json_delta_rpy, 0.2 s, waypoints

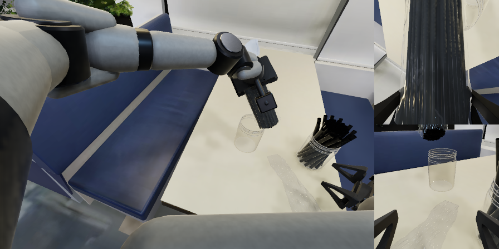R 333 -388 131, 74 67 -8, 67 -74 -1, 89. L 543 -159 318, 51 -39 -76, -4 88 -48, 65. Base. Camera 64 58 648, 69 -1 -72, -2 -100 0

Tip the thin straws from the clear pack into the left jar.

{"right": {"position": {"x": -0.1, "y": -0.2, "z": -0.1}}, "left": {"position": {"x": 5.4, "y": -12.3, "z": 1.7}, "rotation": {"roll": 3.9, "pitch": -5.0, "yaw": -5.7}, "grip": 0.70}, "base": {"forward": -0.1, "left": -0.1, "turn_left": 0.0}}
